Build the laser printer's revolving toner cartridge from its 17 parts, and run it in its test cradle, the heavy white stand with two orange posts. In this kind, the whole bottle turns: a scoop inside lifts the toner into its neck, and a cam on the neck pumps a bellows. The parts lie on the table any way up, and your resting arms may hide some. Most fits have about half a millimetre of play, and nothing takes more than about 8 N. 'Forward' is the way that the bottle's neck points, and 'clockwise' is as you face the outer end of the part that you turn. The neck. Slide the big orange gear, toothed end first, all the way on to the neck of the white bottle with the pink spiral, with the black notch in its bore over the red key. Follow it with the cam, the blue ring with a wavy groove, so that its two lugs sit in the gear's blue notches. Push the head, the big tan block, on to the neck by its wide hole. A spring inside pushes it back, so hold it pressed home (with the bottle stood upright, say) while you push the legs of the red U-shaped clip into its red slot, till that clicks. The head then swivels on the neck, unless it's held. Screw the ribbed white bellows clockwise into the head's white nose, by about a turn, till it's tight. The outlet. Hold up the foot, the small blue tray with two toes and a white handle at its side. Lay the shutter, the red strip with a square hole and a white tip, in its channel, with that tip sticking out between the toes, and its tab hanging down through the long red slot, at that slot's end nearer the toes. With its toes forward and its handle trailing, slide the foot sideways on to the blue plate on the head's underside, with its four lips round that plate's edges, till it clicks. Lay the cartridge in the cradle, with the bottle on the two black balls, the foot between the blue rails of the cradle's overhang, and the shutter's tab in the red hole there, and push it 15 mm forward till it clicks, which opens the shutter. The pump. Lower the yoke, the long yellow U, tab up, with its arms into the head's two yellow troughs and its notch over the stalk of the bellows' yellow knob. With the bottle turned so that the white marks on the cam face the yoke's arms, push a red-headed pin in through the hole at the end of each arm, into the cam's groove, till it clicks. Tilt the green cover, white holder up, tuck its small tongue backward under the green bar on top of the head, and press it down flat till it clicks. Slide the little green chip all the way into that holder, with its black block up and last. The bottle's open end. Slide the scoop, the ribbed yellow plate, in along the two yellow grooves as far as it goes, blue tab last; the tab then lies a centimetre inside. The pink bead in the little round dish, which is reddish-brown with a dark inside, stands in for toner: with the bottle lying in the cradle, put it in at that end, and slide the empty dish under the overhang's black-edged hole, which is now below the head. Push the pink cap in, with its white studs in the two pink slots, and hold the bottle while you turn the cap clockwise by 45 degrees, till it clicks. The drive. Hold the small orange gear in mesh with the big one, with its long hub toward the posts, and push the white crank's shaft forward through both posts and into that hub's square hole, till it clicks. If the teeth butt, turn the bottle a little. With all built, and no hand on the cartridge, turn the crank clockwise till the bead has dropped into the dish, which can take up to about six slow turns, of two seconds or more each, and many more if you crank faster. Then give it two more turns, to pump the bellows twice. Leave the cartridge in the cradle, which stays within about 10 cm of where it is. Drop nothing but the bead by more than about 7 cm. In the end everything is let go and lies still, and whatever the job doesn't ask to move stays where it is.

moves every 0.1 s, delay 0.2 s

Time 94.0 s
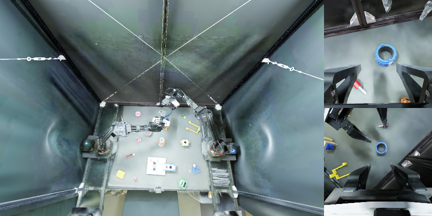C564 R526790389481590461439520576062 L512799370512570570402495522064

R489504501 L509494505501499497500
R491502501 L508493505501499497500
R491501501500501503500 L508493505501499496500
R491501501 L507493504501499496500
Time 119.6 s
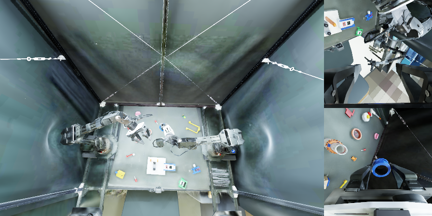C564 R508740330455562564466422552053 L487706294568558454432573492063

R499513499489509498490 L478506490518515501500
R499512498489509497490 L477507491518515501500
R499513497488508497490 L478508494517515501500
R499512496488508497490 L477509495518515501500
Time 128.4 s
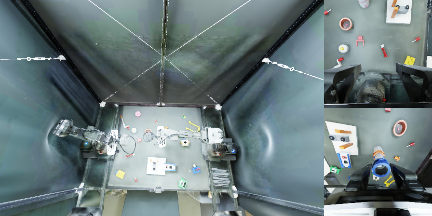C564 R507769315498600504493496600053 L440740296530595500501500600063

R500508500 L502508502502499503500
R500507500 L502507502502499503500
R500508500 L502508502502499503500
R500509500 L502508502501499503500
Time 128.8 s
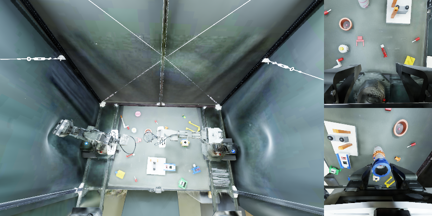C564 R507771315497600504493496600053 L440740296530595500501500600063

R499509500 L502508502501499503500
R499509500 L502507502501499503500
R500510500 L501507502502499503500
R500509500 L501508502502499504500
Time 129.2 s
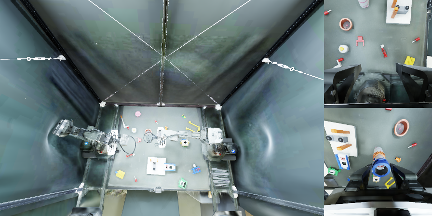C564 R507773315497600504493496600053 L440740296531595500501500600063

R500509500 L501508502501499503500
R500510500 L502508502501499503500
R500510500 L502507501501499503500
R500510500 L502508502502499503500
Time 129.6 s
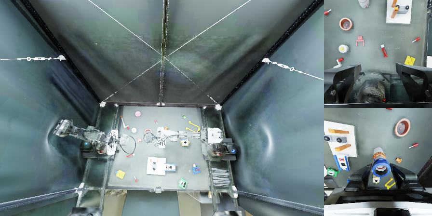C564 R507775315497600504493496600053 L440740296530595500501500600063

R500510500 L502508502502499504500
R500509500 L502508502501499503500
R500509500 L501507502501499503500
R500510500 L502507502501499503500
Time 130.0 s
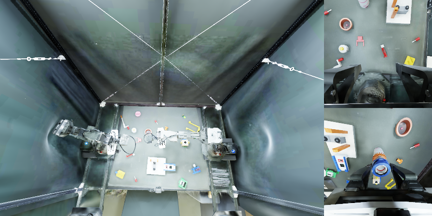C564 R507778315497600504493496600053 L440740296530595500501500600063

R500509500 L502508502502499504500
R500510500 L502508502502499504500
R500511500 L502507502502499503500
R500509500 L502507502501499503500
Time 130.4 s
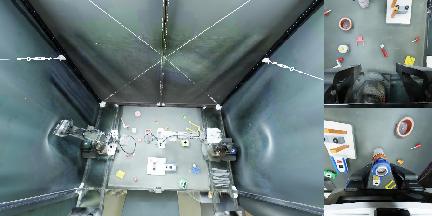C564 R507780315497600504493496600053 L440740296530595500501500600063

R500509500 L502507502501499503500
R500510500 L502507502501499503500
R500509500 L502507502502499503500
R500506500 L502508502502499503500
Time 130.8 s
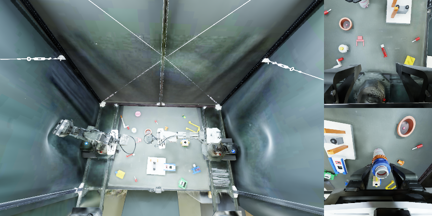C564 R507783315497600504493496600053 L440740296530595500501500600063

R500504500 L502507502501499503500
R500504501 L502507502502499503500
R500504501 L502508502501499503500
R500504500 L502507501501499503500
R500504500 L502507502501499503500
R500504501 L502508502502499503500
R501504500 L502508502502499503500
R500503500 L502507502501499503500
R500500500 L502507502501499503500
L502508502501499503500
L502508502502499503500
L502507502502499503500
R500500500500500500514 L502507502502499503500
R500500501500500500511 L502508502501499503500
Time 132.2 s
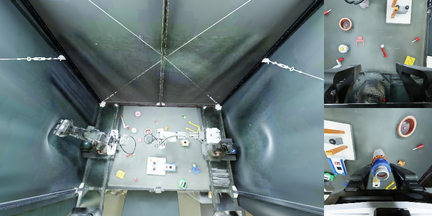C564 R507784315497600504493496600053 L440740296530595500501500600063

R500500500500500500508 L502508502501499503500
L502507502501499503500
L501507502502499503500
L501508502502499504500
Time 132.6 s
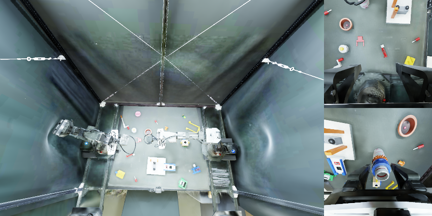C564 R507784315498600504493496600062 L440740296531595500501500600063

L502507502501499503500
L502508502501499503500
L502507502501499503500
L502507502502499503500
L502508502502499503500
L502508502502499503500
L502507502501499503500
L502507502501499503500
L501508502501499503500
L502508502502499503500
L502508502502499503500
L502508502501499503500
L502508502501499503500
L502508501501499503500
L502508502502499504500
L502508502502499504500
L501508502502499503500
L502507502501499503500
L502507502501499503500
L501508502501499503500
L502508502502499503500
L502507502502499503500
L502508502501499503500
L502508502501499503500
L502508501501499503500
L502508502502499504500
R500487499 L502508502502499504500
R501473499 L501508502502499503500
R499462499 L502507502501499503500
R498459498 L502507502501499503500
R500454499 L501508502501499503500
R502450499500500500500 L502507502502499503500
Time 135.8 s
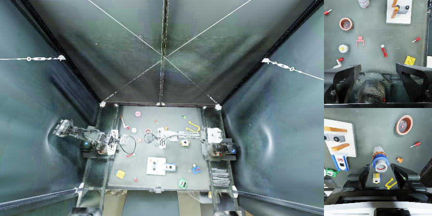C564 R508776315499600504494496600062 L440740296530595500501500600063

R515461501500500497500 L502507502502499503500
R528473503500501495500 L501508502501499503500
R527484504500501495500 L502508502501499503500
R531500504499501493500 L502508502501499503500
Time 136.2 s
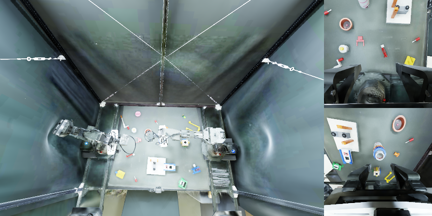C564 R512762315501600504495496600062 L440740296530595500501500600063

R535512506499501492500 L502508502502499504500
R533515507499501493500 L502508502502499504500
R533518506500501494500 L501508502502499504500
R534523505500501493500 L502507502501499503500
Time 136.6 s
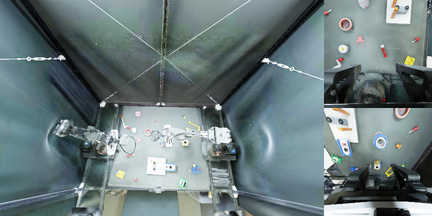C564 R523761315508600504495497600062 L440740296531595500501500600063

R530522504499501494500 L502507502501499503500
R529525504499502494500 L502507502501499503500
R530528504499501494500 L502507502502499503500
R528527503500501494500 L502508502502499503500
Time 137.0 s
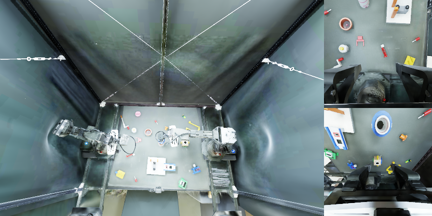C564 R534767316514599503496497600062 L440740296530595500501500600063

R527528503500501495500 L502507502501499503500
R529531502499501495500 L502507502501499503500
R526529502499502495500 L502508502501499503500
R526531502499502495500 L502507502502499503500
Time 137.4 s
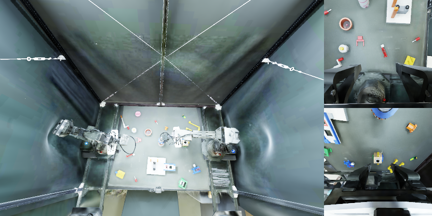C564 R543776316519598503497498600062 L440740296530595500501500600063

R525532502500501495500 L502507502502499503500
R523530501500501495500 L502507502501499503500
R516521501500501496500 L502508502501499503500
R511519502499501497500 L502507501501499503500
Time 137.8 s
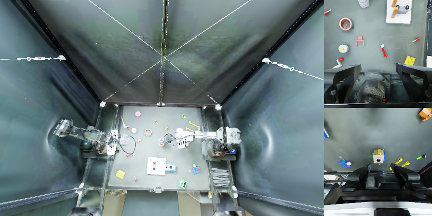C564 R552785316523597502498498600062 L440740296530595500501500600063

R510520502499501497500 L502507502502499503500
R510520502499501497500 L502507502502499503500
R510520501499501497500 L502507502501499503500
R508518501500501497500 L502507502501499503500
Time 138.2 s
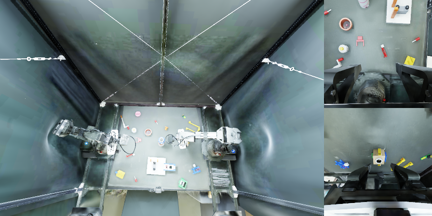C564 R555790316523597502498498600062 L440740296530595500501500600063

R508516501500501496500 L502507501501499503500
R508515501499501496500 L502507502502499503500
R508515501499501496500 L502507502502499503500
R507515501499500497500 L501508502501499503500
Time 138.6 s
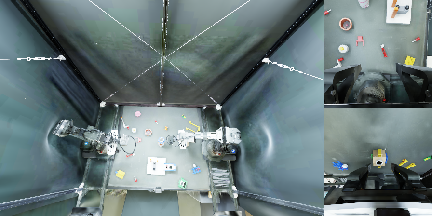C564 R556794316523597502499498600062 L440740296530595500501500600063

R507513501500500497500 L502507502501499503500
R506510501500501497500 L502508502501499503500
R505508501499501496500 L502508502502499503500
R505507502499501496500 L502508502502499503500
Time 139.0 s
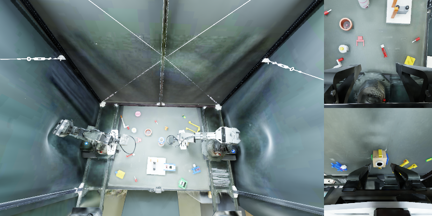C564 R557796315523597502499498600062 L440740296530595500501500600063

R505507501499500496500 L502508501501499504500
R505507501499500497500 L502508502501499504500
R504507501500500497500 L502507502501499503500
R504506501500500497500 L502507502502499503500
R504506501499501497500 L502507503502499503500
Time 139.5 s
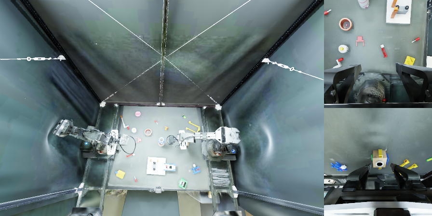C564 R557797315524597502499498600062 L440740296531595500501500600063

R504506501499501497500 L502507502502499503500
R504506501499501497500 L502507502501499503500
R504506501499500497500 L502507502502499503500
R504506501499500497500 L501507502501499503500
R504506501500500497500 L502507502501499503500
R504506501500500497500 L502507502502499503500
R504506501499501497500 L502507502502499503500
R504506501499501497500 L502507502501499503500
R504506501499501497500 L502507502501499503500
R504506501499500497500 L502507501501499503500
R504506501499500497500 L501507502502499503500
R504506501500500497500 L502507502502499503500
R504506501500500497500 L502508501501499503500
R504506501499500497500 L502507502501499503500
R504506501499501497500 L502508502501499504500
R504506501499501497500 L502508501501499504500
R504506501499500497500 L502507502502499503500
R504506501499500497500 L502507502502499503500
R504506501500500497500 L502507502501499503500
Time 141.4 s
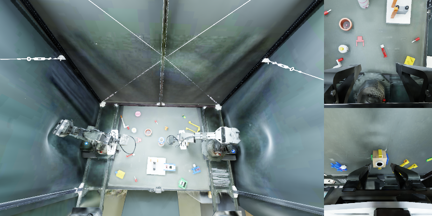C564 R557797315524597502499498600062 L440740296530595500501500600063

R504506501500500497500 L502507502501499503500
R504506501499501497500 L501507502501499503500
R504506501499501497500 L501507502502499503500
R504506501499501497500 L502507502502499503500
R504506501499500497500 L502508502502499503500
R504506501499500497500 L502507502501499503500
R504506501500500497500 L501507502501499503500
R504506501500500497500 L502508502501499504500
R504506501499501497500 L502508502502499504500
R504506501499501497500 L502508502502499503500
R504506501499501497500 L502507502502499503500
R504506501499500497500 L502507502502499503500
R504506501499500497500 L502507502501499503500
R504506501500500497500 L501507502501499503500
R504506501500500497500 L502507502501499503500
R504506501499501497500 L502507502501499503500
R504506501499501497500 L502507502502499503500
R504506501499501497500 L502507502502499503500
R504506501499500497500 L502507502502499503500
R504506501499500497500 L502507502501499503500
R504506501500500497500 L502507502501499503500
R504506501500500497500 L502507502501499503500
R504506501499501497500 L502507502501499503500
R504506501499501497500 L502507502502499503500
R504506501499501497500 L502507502502499503500
R504506501499500497500 L502507502502499503500
R504506501499500497500 L502507502501499503500
R504506501500500497500 L502507502501499503500
R504506501500500497500 L502507502501499503500
R504506501499501497500 L502507502502499503500
R504506501499501497500 L502507502502499503500
R504506501499501497500 L502507501501499503500
R504506501499500497500 L502507502501499503500
R504506501499500497500 L502507502501499503500
R504506501500500497500 L502507502501499503500
R504506501500500497500 L502507502502499503500
R504506501499501497500 L502507502502499503500
R504506501499501497500 L502507502502499503500
R504506501499501497500 L502507502501499503500
R504506501499500497500 L502507502501499503500
R504506501499500497500 L502507502501499503500
R504506501500500497500 L502507502502499503500
R504506501500500497500 L502507502502499503500
R504506501499501497500 L502507501501499503500
R504506501499501497500 L502507502501499503500
R504506501499501497500 L502507502501499503500
R504506501499500497500 L502507502501499503500
R504506501499500497500 L502507502502499503500
R504506501500500497500 L502507502502499503500
R504506501500500497500 L502507502502499503500
R504506501499501497500 L502507502501499503500
R504506501499501497500 L502507502501499503500
R504506501499501497500 L502507502501499503500
R504506501499500497500 L502507502502499503500
R504506501499500497500 L502507502502499503500
R504506501500500497500 L502507502501499503500
R504506501500500497500 L502507502501499503500
R504506501499501497500 L502507501501499503500
R504506501499501497500 L502507502502499503500
R504506501499501497500 L502507502502499503500
R504506501499500497500 L502507502501499503500
R504506501499500497500 L502507502501499503500
R504506501500500497500 L502507501501499503500
R504506501500500497500 L502507502502499503500
R504506501499501497500 L502507502502499503500
R504507501499501497500 L502507502501499503500
R504506501499501497500 L502507502501499503500
R504506501499500497500 L502507501501499503500
R504506501499500497500 L502507502502499503500
R504506501500500497500 L502507502502499503500
R504506501500500497500 L502507502501499503500
R504506501499501497500 L502507502501499503500
R504506501499501497500 L502507501501499503500
R504506501499501497500 L502507502502499503500
R504506501499500497500 L502507502502499503500
R504506501499500497500 L502507502501499503500
R504506501500500497500 L502507502501499503500
R504506501500500497500 L502507501501499503500
R504506501499501497500 L502507502502499503500
R504506501499501497500 L502507502502499503500
R504506501499501497500 L502507502501499503500
R504506501499500497500 L502507502501499503500
R504506501499500497500 L502507501501499503500
R504506501500500497500 L502507502502499503500
R504506501500500497500 L502507502502499503500
R504506501499501497500 L502507502501499503500
R504506501499501497500 L502507502501499503500
R504506501499501497500 L502507501501499503500
R504506501499500497500 L502507502502499503500
R504506501499500497500 L502507502502499503500
R504506501500500497500 L502507502501499503500
R504506501500500497500 L502507502501499503500
R504506501499501497500 L502507501501499503500
R504506501499501497500 L502507502502499503500
R504506501499501497500 L502507502502499503500
R504506501499500497500 L502507502501499503500
R504506501499500497500 L502507502501499503500
R504506501500500497500 L502507501501499503500
R504506501500500497500 L502507502502499503500
R504506501499501497500 L502507502502499503500
R504506501499501497500 L502507502501499503500
R504506501499501497500 L502507502501499503500
R504506501499500497500 L502507501501499503500
R504506501499500497500 L502507502502499503500
R504506501500500497500 L502507502502499503500
R504506501500500497500 L502507502501499503500
R504506501499501497500 L502507502501499503500
R504506501499501497500 L502507501501499503500
R504506501499501497500 L502507502502499503500
R504506501499500497500 L502507502502499503500
R504506501499500497500 L502507502501499503500
R504506501500500497500 L502507502501499503500
R504506501500500497500 L502507501501499503500
R504506501499501497500 L502507502502499503500
R504506501499501497500 L502507502502499503500
R504506501499501497500 L502507502501499503500
R504506501499500497500 L502507502501499503500
R504506501499500497500 L502507501501499503500
R507515502499501497500 L502507502502499503500
R509521502499501496500 L502507502502499503500
R510522502499501496500 L502507502501499503500
R510521502499501496500 L502507502501499503500
R509519501499501497500 L502507501501499503500
R509518501499501497500 L502507502502499503500
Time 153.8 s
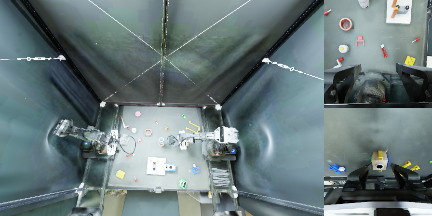C564 R558801316524597502499498600062 L440740296530595500501500600063

R507514501499500497500 L502507502502499503500
R508513502499500496500 L502507502501499503500
R508513501499500496500 L502507502501499503500
R509514502499501497500 L502507501501499503500
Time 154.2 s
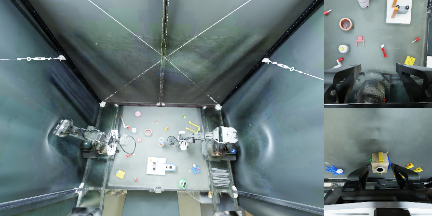C564 R559804316524597501499499600062 L440740296530595500501500600063

R508515501499501497500 L502507502502499503500
R508513502499501497500 L502507502502499503500
R507510501499500496500 L502507502501499503500
R506508501500500497500 L502507502501499503500
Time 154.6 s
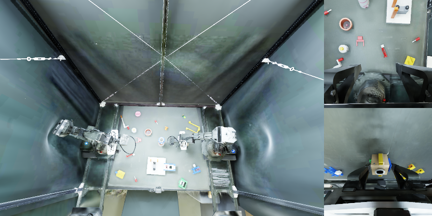C564 R560807316524597501500499600062 L440740296530595500501500600063

R506507501500500497500 L502507501501499503500
R507506501499500496500 L502507502502499503500
R507506500499500496500 L502507502502499503500
R506506501499500497500 L502507502501499503500
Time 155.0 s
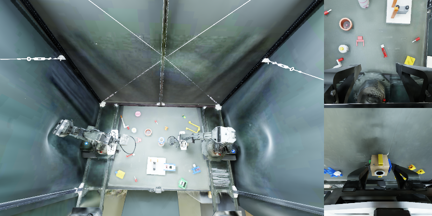C564 R560807316524597501499499600062 L440740296530595500501500600063

R506506501499501497500 L502507502501499503500
R506506501499501497500 L502507501501499503500
R506506501500500497500 L502507502502499503500
R506506501500500497500 L502507502502499503500
R506506500499500497500 L502507502501499503500
R506506501499501497500 L502507502501499503500
R506506501499501497500 L502507501501499503500
R506506500499500497500 L502507502502499503500
R506506500499500497500 L502507502502499503500
R506506500499500497500 L502507502501499503500
R506506500499500497500 L502507502501499503500
R506506500499500497500 L502507501501499503500
R506506500499500497500 L502507502502499503500
R506506500499500497500 L502507502502499503500
R505505501500501497500 L502507502501499503500
R503503501 L502507502501499503500
R502502501 L502507501501499503500
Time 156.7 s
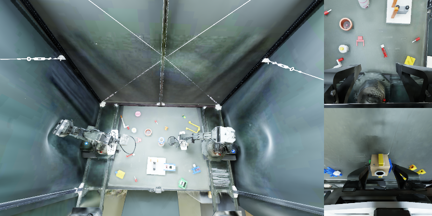C564 R561808316525597501499499600062 L440740296530595500501500600063

R502501500 L502507502502499503500
L502507502502499503500
R502501500500500499484 L502507502501499503500
R502501500500500499484 L502507502501499503500
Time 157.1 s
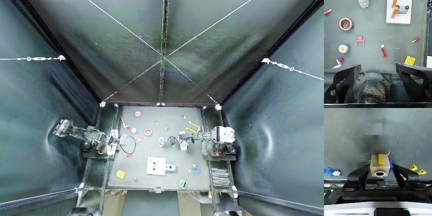C564 R561809316526597501499499600062 L440740296530595500501500600063

R502501500500500499489 L502507501501499503500
R502501500500500499489 L502507502502499503500
R502501500500500499489 L502507502502499503500
L502507502501499503500
L502507502501499503500
L502507501501499503500
L502507502502499503500
L502507502502499503500
L502507502501499503500
L502507502501499503500
L502507501501499503500
L502507502502499503500
L502507502502499503500
L502507502501499503500
L502507502501499503500
L502507501501499503500
L502507502502499503500
L502507502502499503500
L502507502501499503500
L502507502501499503500
L502507501501499503500
L502507502502499503500
L502507502502499503500
L502507502501499503500
L502507502501499503500
L502507501501499503500
L502507502502499503500
L502507502502499503500
R501488501 L502507502501499503500
R500474501 L502507502501499503500
R493460502500498501490 L502507501501499503500
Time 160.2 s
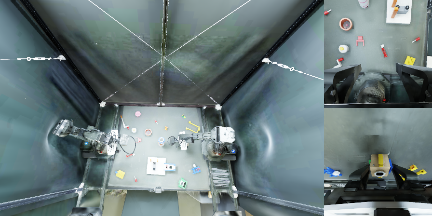C564 R562809316527596501499499600057 L440740296530595500501500600063

R483451504500496503490 L502507502502499503500
R473449506499490505490 L502507502502499503500
R466450507498485505490 L502507502501499503500
R462454508499481506490 L502507502501499503500
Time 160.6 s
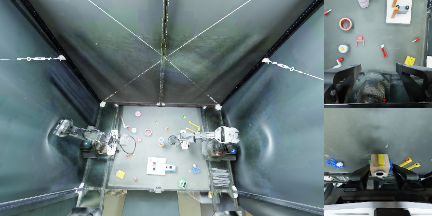C564 R561797316529596501495500600057 L440740296530595500501500600063

R462457508499480506490 L502507501501499503500
R462460507499479506490 L502507502502499503500
R463464505499478505490 L502507502502499503500
R464467504499478505490 L502507502501499503500
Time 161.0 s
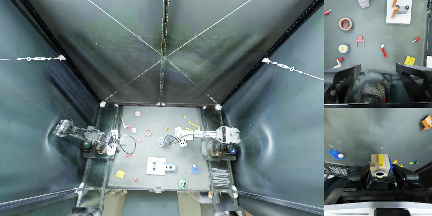C564 R551783319525597505473502596057 L440740296530595500501500600063

R465468503500477504490 L502507502501499503500
R466469503500478504490 L502507501501499503500
R466470503500478504490 L502507502502499503500
R467471502500478505490 L502507502502499503500
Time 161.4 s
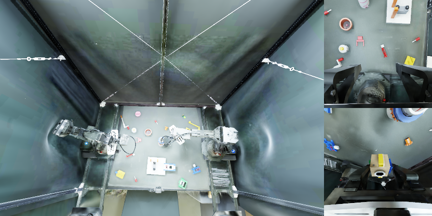C564 R540773320521597509448503585057 L440740296530595500501500600063

R468472502501477505490 L502507502501499503500
R468473501501477504490 L502507502501499503500
R469475500501478504490 L502507501501499503500
R470476500501478504490 L502507502502499503500
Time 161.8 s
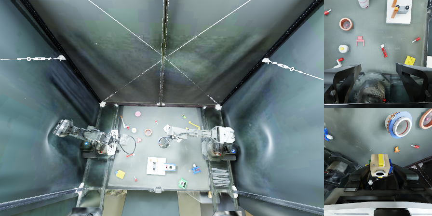C564 R531766321516598514426502568057 L440740296530595500501500600063

R470477500501478504490 L502507502502499503500
R471479500502478503490 L502507502501499503500
R471480499502478503490 L502507502501499503500
R471483498502478503490 L502507501501499503500
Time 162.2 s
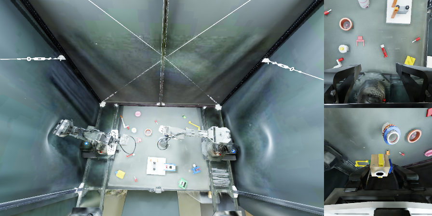C564 R522761322511598518411502545057 L440740296530595500501500600063

R472485498502478503490 L502507502502499503500
R473490498503478503490 L502507502502499503500
R473494498503478503490 L502507502501499503500
R480493497502485504490 L502507502501499503500
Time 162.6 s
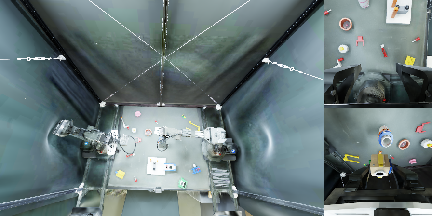C564 R515759322506597522402502520057 L440740296530595500501500600063

R486497496501491504490 L502507501501499503500
R490500496501494504490 L502507502502499503500
R492502496501494504490 L502507502502499503500
R494504496501494502490 L502507502501499503500
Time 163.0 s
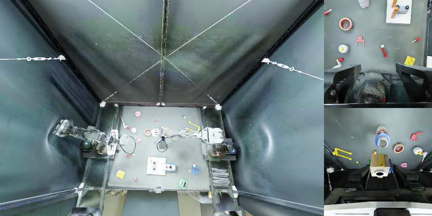C564 R510761322502597524400501504057 L440740296530595500501500600063

R495502495501495502490 L502507502501499503500
R496502495501496502490 L502507501501499503500
R496502496501496502490 L502507502502499503500
R495501496500495502490 L502507502502499503500
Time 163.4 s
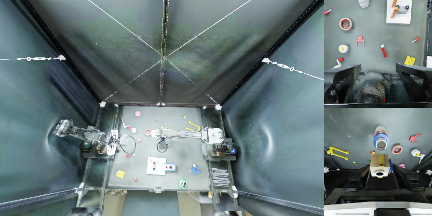C564 R509764322500597525400500499057 L440740296530595500501500600063

R496499496500496502490 L502507502501499503500
R497496496500497502490 L502507502501499503500
R497495496 L502507501501499503500
R497494496 L502507502502499503500
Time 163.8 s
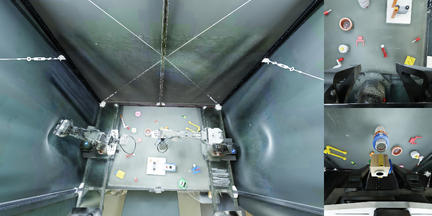C564 R508766322499597525400500496057 L440740296530595500501500600063

R497494496 L502507502502499503500
R498494496 L502507502501499503500
R497493496 L502507502501499503500
R497493496 L502507501501499503500
R497493496 L502507502502499503500
R497493496 L502507502502499503500
R497493496 L502507502501499503500
R497493496 L502507502501499503500
R498493498 L502507501501499503500
R499494499 L502507502502499503500
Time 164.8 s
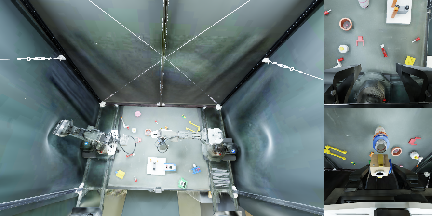C564 R508767321499597525400501495057 L440740296530595500501500600063

R498494500 L502507502502499503500
R499494500 L502507502501499503500
R499494500 L502507502501499503500
R499494500 L502507501501499503500
R499494500 L502507502502499503500
R499494500 L502507502502499503500
R499494500 L502507502501499503500
R499494500 L502507502501499503500
R499494500 L502507501501499503500
R499494500 L502507502502499503500
R499494500 L502507502502499503500
R499494500 L502507502501499503500
R499494493 L502507502501499503500
R500494487 L502507501501499503500
R500494482 L502507502502499503500
R500494481 L502507502502499503500
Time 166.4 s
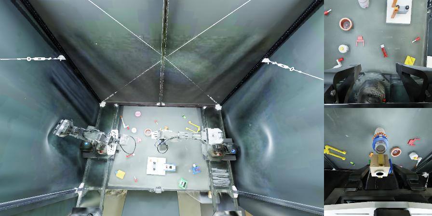C564 R507767320499597525400500494057 L440740296530595500501500600063

R502495488 L502507502501499503500
R502495491 L502507502501499503500
R502495492 L502507501501499503500
R502496491 L502507502502499503500
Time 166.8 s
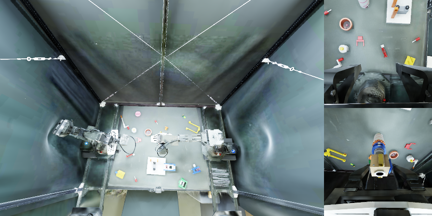C564 R507766314498597525400500493057 L440740296530595500501500600063

R502496491 L502507502502499503500
R502496494 L502507502501499503500
R502499498 L502507502501499503500
R502502501 L502507501501499503500
